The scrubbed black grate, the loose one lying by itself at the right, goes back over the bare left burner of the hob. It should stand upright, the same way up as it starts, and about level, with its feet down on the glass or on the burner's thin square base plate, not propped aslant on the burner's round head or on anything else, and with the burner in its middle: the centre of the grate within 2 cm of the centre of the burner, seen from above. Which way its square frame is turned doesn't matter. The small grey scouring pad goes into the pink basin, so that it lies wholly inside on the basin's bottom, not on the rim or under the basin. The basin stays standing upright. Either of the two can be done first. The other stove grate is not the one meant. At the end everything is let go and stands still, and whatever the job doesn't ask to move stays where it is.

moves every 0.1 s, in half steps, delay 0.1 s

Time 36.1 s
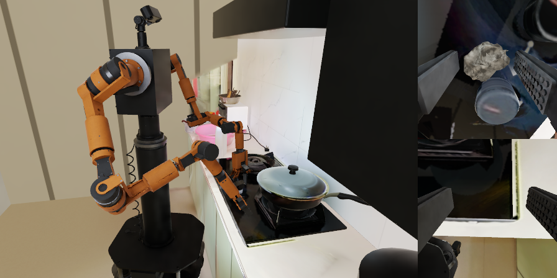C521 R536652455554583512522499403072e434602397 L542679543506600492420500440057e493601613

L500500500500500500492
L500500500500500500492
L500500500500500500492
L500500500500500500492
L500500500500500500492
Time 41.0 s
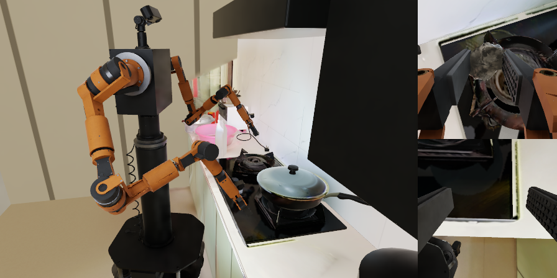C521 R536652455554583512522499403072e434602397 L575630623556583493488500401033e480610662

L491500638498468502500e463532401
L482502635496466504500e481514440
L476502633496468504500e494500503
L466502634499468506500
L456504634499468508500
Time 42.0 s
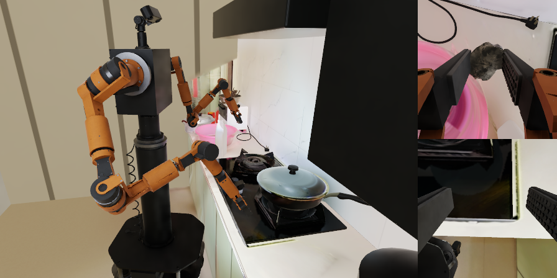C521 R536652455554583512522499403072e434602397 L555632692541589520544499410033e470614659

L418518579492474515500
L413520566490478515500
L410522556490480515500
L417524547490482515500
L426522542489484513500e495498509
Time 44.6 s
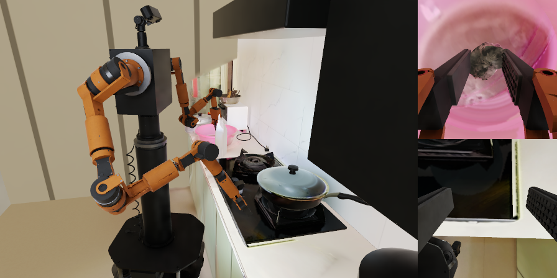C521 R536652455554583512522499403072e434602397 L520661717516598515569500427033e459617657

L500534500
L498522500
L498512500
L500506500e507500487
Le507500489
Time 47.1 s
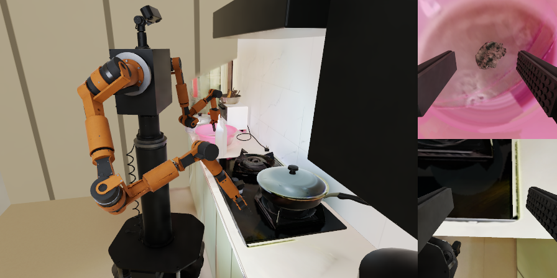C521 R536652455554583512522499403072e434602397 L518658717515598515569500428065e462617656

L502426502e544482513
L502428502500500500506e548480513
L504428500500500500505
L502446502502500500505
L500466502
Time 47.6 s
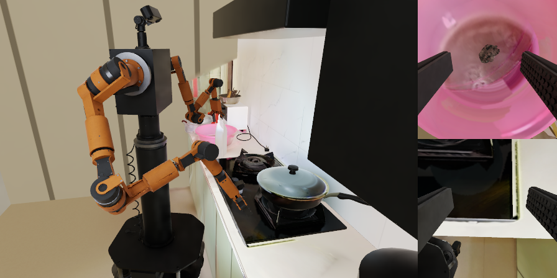C521 R536652455554583512522499403072e434602397 L519641716515598515569500428070e470613660

L500486500
L502496500e509498493
Le507498491
hold
hold
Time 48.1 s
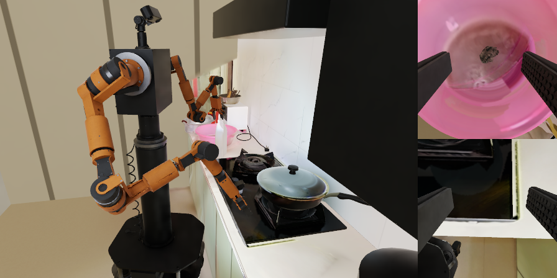C521 R536652455554583512522499403072e434602397 L519638716515598516569501428071e473612661

hold
hold
hold
hold
hold
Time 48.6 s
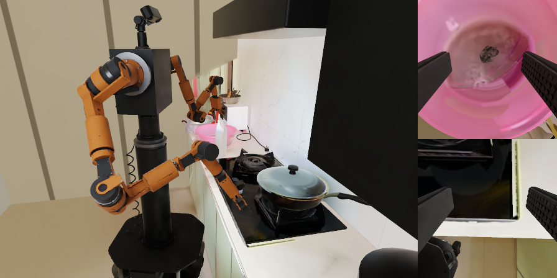C521 R536652455554583512522499403072e434602397 L519638716515598516569501428071e473612661

hold
hold
hold
hold
hold
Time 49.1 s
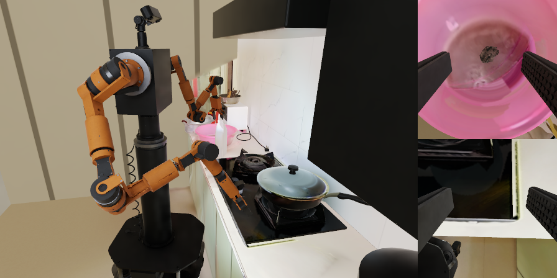C521 R536652455554583512522499403072e434602397 L519638716515598516569501428071e473612661

hold
hold
hold
hold
hold
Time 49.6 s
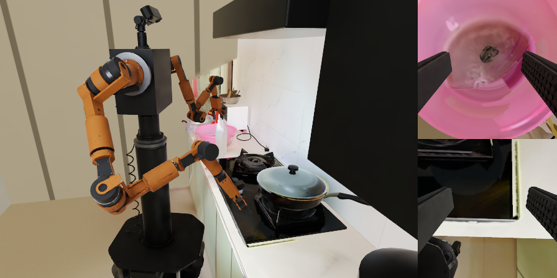C521 R536652455554583512522499403072e434602397 L519638716515598516569501428071e473612661

done
